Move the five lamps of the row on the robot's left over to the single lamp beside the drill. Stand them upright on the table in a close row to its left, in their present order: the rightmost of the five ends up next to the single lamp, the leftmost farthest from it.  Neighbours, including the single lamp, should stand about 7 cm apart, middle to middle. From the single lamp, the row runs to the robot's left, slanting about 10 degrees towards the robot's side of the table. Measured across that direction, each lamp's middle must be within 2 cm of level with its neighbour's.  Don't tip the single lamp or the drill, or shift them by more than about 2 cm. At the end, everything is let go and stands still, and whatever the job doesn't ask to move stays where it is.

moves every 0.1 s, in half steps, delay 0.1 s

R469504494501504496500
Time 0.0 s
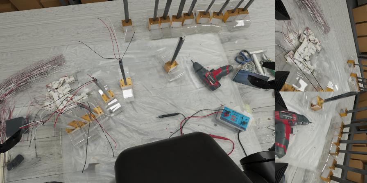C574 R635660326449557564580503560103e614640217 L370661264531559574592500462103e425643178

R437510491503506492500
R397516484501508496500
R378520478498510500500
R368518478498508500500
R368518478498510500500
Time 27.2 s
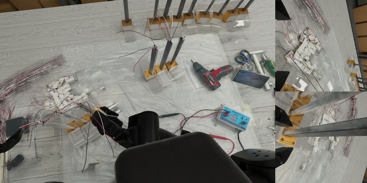C574 R449681276443567548564500576041e563654231 L370661264531559574592500462103e425643178

R470506519500526500491
R484502523504522499500
R486498512502518500500
R486500510502514498500e484474578
R490498508502506498468e488480555
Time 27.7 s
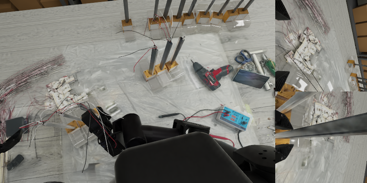C574 R444683279454568558579502561032e558651243 L370661264531559574592500462103e425643178

R495496507504500499468
R498498500502500500479
R500498500500500500489
R500498500500500500488
R500500500500500500488
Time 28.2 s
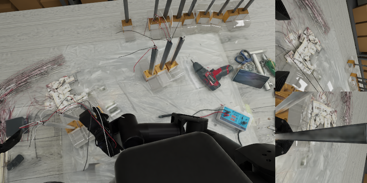C574 R444682280455567559579500561013e557649249 L370661264531559574592500462103e425643178

R500488500
R500476500
R496468501
R493462503
R495474503
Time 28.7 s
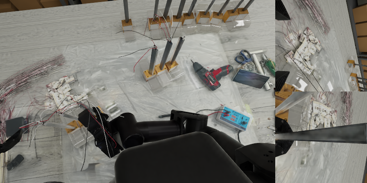C574 R445679280456568559580500561013e556648252 L370661264531559574592500462103e425643178

R495484503
R498492500
R498492500
R498494502
R498494502
R498494500
R498496500
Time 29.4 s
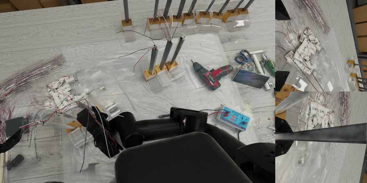C574 R444677280455567559579500561013e557646255 L370661264531559574592500462103e425643178

hold
hold
R522496522
R549494543500504500490
R580494575502508500490 Le489480472
R592492586500508500490 Le484474463
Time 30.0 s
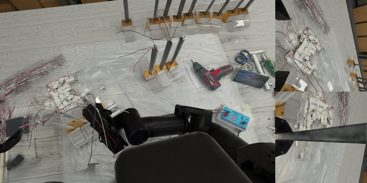C574 R452676287455567559580501560013e565646257 L370660265530558576593501462103e428643177

R601494595500508500490 L528512481496492499460
R599492595502508500490e588488510 L557514478500484498460
R603498594502508498490e585486501 L587520467502474498460
R602502589500510500490 L603524458502468498477e654492422
R604506590500510500490 L616528454505466497492e645418361
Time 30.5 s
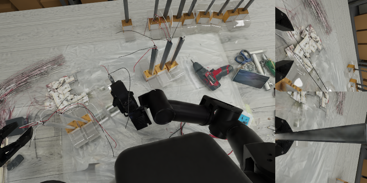C574 R478676310459567562584501554013e586641261 L384663259517558580598502478060e442637163

R604508590500508500490 L621534449501466496500
R597510582502508498490 L627544436493468495500
R590512573502506498490e557480486 L638548431493464493500e521224360
R565520546e540490483 L652552436494456489500e518252410
R548528527 L657554439494450487500e521306451
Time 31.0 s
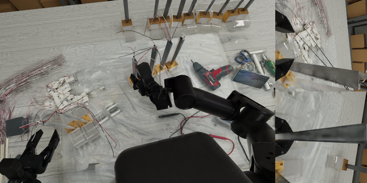C574 R499678328462566565586500551013e602636261 L410668253491553584600506506058e462607136

R521528506 L653550462497452485500e526392482
R511522504 L636546490497456485500
R504514499498502500525 L594532509500464490500
R504508499500502500525 L567522514502472488500e503530505
R502506498500500500521 L532518502499484492500e487516502
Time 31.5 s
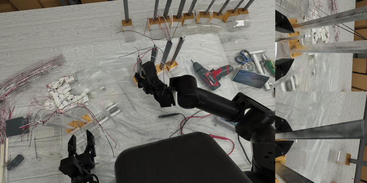C574 R501681330462566565587500550029e605635259 L437676253466553578592502538058e468592132

R503510494498500498508 L514512490497494493500
R505510497 L499512482495494495500
R503508496 L497512481495494495500
R503506496 L497512481495494495500
R502506498 L497512481497494495500
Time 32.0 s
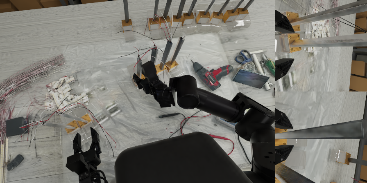C574 R501682330463566565587500550036e605635259 L439677254466553578592501539058e467595133

R502504498 L498508487
L499506492
L499502496
hold
hold
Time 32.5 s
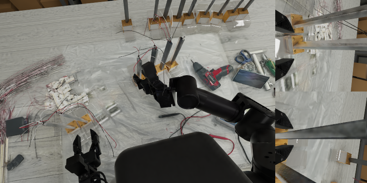C574 R502682329463567565587500550036e605635258 L439678252466554577591500541058e467595133

hold
R515496474 L489502525500500502488
R531492451 L477506549498500502487
R567490455502500502540 L466498575502500500491e451588522
R598486473503500505540 L462494587e435600531
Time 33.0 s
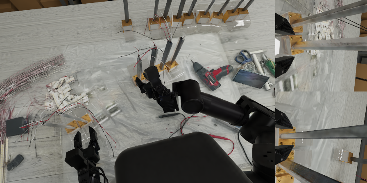C574 R508681322462566565587501550046e613631253 L435680259465557574591500542047e464602135

R620486497506500503540 L472490576506504503500
R624486512508502501539 L477486559506502503500
R627486519508502501527e581408447 L486492530504500503460e454530516
R625488516508502501516e570398452 L493492515504500503460e442508508
R627490517508502501506 L503500505500502500465
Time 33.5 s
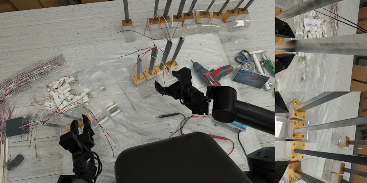C574 R538676325460560570587501549103e635609242 L431679270465554576591500541026e453616139

R625494514506500501500 L502502500500500500474
R623496516504502499500 L500502500500500500474e455496504
R617496515504502499500 L500502500500500500474e444496506
R590498510504500499500 L502492502
R566502506 L500480500
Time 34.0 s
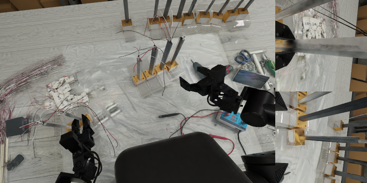C574 R566673329459555573587500549104e643585239 L431679270466555576591501541026e445615140

R532502502 L498470500
R512500500 L495464503e457482500
L496476501e457488504
L499484504
L499490504
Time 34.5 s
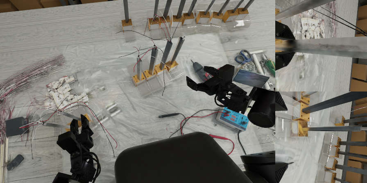C574 R570673330459555573587500549104e643580239 L431675270466555576591501540026e441613140

L497490504
L497492504
L497492504
L499494504
L500496502
hold
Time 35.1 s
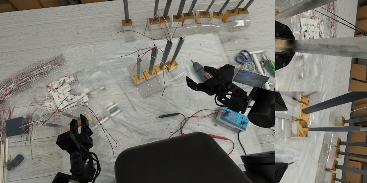C574 R570673330459555573587500549104e643580239 L431674270465555576591501541026e440614140

hold
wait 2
L521498520500502500490
L540496540
L563486568502506498490
L576482585504508499490
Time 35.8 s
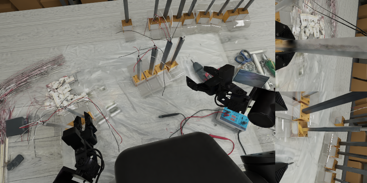C574 R570673330459555573587500549104e643580239 L438675276467557575592502539026e441623147

L584480596506506499490
L584482596504506499490
L586484597504506499490e526594614
L584486598506506499490e525580618
L588492597504508499490
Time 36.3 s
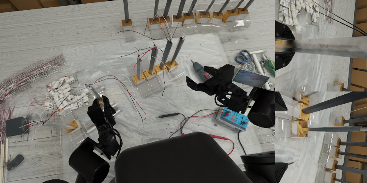C574 R570673330459555573587500549104e643580239 L459673297471556578594501534026e448645170

L589494595504506499490
L587494593504506499490
L587498591502508498490e531530611
L576504575e517518597
L566506561
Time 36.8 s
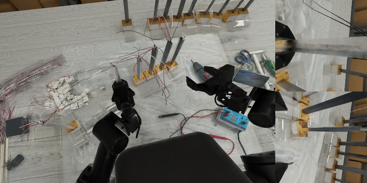C574 R570673330459555573587500549104e643580239 L480675318475555580595500530026e456655194

L549514535
L533518520e490502533
L513516508e471502527
L503512507
L499506504502502502525
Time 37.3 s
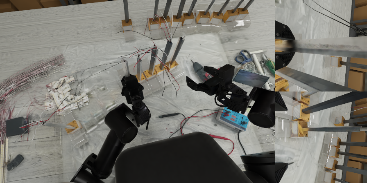C574 R570673329459555573587500549104e643580239 L487679323476555580596499530026e455656203

L502504500500502502525e472500517
L500502500500500502522e474500518
L499504504500502502509
L502506500
L502506498
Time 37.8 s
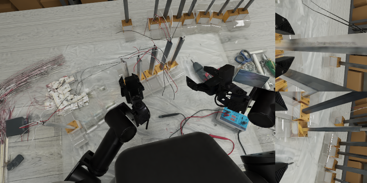C574 R570673329459555573587500549104e643580239 L487678323476554581596499529050e452656205

L500506498
L500504498
hold
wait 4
L507496471
L515492440
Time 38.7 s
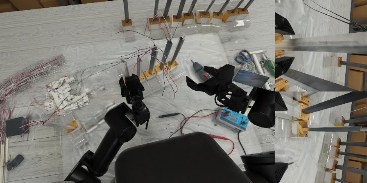C574 R570673329459555573587500549104e643580239 L488678321476555580596500529050e450655202

L489496413500502500507
L457500399500504502507
L429504396498504502505
L419506398
L417506396498504502500
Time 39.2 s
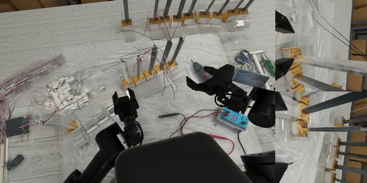C574 R570673329459555573587500549104e643580239 L477676298478554581596499527057e435647183

L424508391497506504500
L429510386497506504500e408386402
L436510381496506501500e414370415
L441514374494504501500
L446512372495506503500
